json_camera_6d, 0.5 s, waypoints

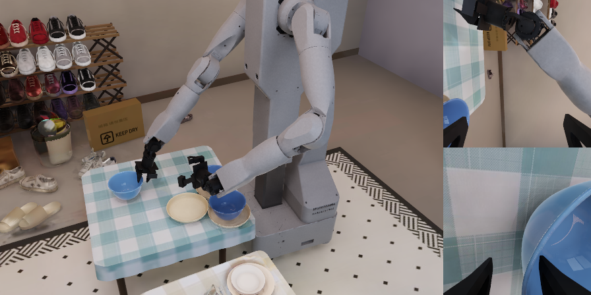R -391 162 2019, -29 86 43, -86 -4 -51, 44. L -129 84 1753, -52 -32 79, -9 -90 -43, 89. Base. Camera 1343, 0 -83 -56
{"right": {"position": [-0.391, 0.162, 2.019], "rotation": [0.420, 0.516, -0.747, -0.859, -0.039, -0.510], "gripper": 0.044}, "left": {"position": [-0.129, 0.084, 1.753], "rotation": [-0.851, 0.290, -0.438, -0.088, -0.901, -0.425], "gripper": 0.089}, "base": [0.000, 0.000, 0.000]}

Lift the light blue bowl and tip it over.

{"right": {"position": [-0.396, 0.156, 2.024], "rotation": [0.417, 0.520, -0.745, -0.859, -0.042, -0.510], "gripper": 0.045}, "left": {"position": [-0.129, 0.084, 1.754], "rotation": [-0.851, 0.290, -0.437, -0.090, -0.901, -0.424], "gripper": 0.090}, "base": [0.000, 0.000, 0.000]}
